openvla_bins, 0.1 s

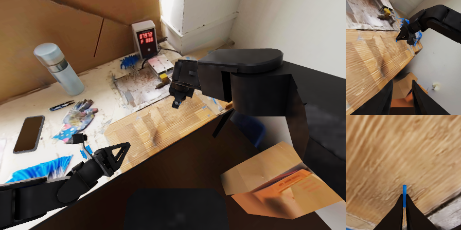R 38 -70 719, -1 49 87, -95 -27 14, 4. L -149 96 472, 60 -48 64, 63 -20 -75, 29. Base. Camera 600, 0 -50 -87

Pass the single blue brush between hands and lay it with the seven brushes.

129 128 128 129 130 128 0 128 128 128 128 128 128 77 128 128 128
